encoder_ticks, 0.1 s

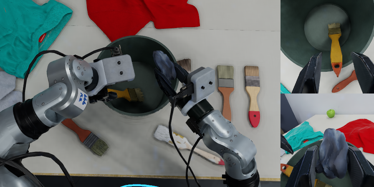R joints -37 -24 -1 -32 63 56 -12, 352 -35 197, 78 62 -9, 59 -77 -25, 34. L joints -88 54 -47 -9 -18 78 -69, 320 77 161, 20 -38 -90, -95 -29 -9, 41. Camera 92 17 842, 30 0 -95, 5 -100 2
1622,1772,2037,1680,2759,2689,1909,34,1042,2667,1509,1941,1842,2936,1261,41

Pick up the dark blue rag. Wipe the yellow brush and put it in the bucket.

1622,1772,2037,1680,2759,2689,1909,0,978,2713,1422,1841,1873,2944,1235,42
